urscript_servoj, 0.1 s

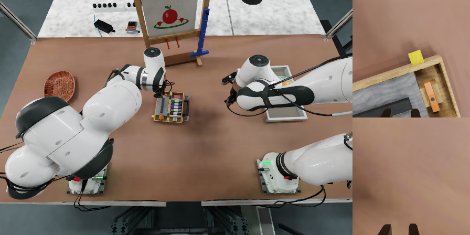R joints 27 -5 8 -152 2 147 -1, 343 -291 117, 0 -1 -100, 56 -83 0, 19. L joints 79 -41 -120 -117 -47 130 -80, 420 119 88, 1 0 -100, 91 -41 1, 21. Camera -58 18 928, 36 1 -93, 0 -100 -1
servoj([0.4640, -0.0907, 0.1329, -2.6578, 0.0418, 2.5679, -0.0177]) # right
rq_move(199) # right
servoj([1.3852, -0.7141, -2.0994, -2.0394, -0.8220, 2.2638, -1.4039]) # left
rq_move(196) # left

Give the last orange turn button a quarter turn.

rq_move(198) # right
servoj([1.4477, -0.7927, -2.1030, -1.9440, -0.8742, 2.2044, -1.6294]) # left
rq_move(198) # left
